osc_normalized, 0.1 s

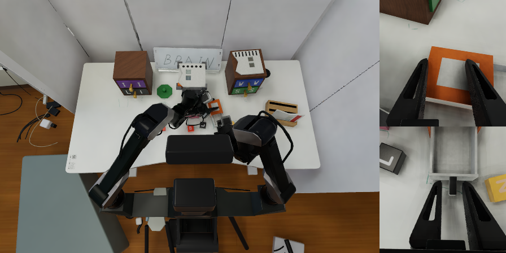R 294 -147 33, 71 16 -69, 21 -98 0, 27. L 418 -119 42, 35 -85 -40, -93 -38 -2, 46. Camera -10 8 983, 32 0 -95, -2 -100 0

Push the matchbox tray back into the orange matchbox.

[-0.001, 0.003, -0.021, 0.000, 0.000, 0.000, 0.46, 0.000, -0.002, -0.019, -0.002, 0.000, -0.018, 0.06]
